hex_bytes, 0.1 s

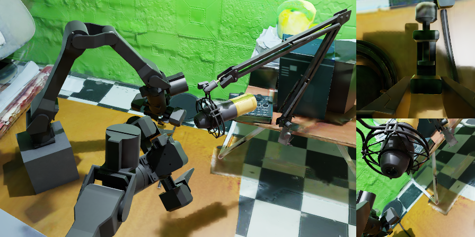R 2 548 540, 58 31 75, 47 63 -62, 85. L -64 843 990, 5 94 32, 90 10 -42, 20. Camera 927, 0 64 76, 100 0 0

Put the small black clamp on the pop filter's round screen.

80080080080080080000092F7DE85379C8128F9FFF
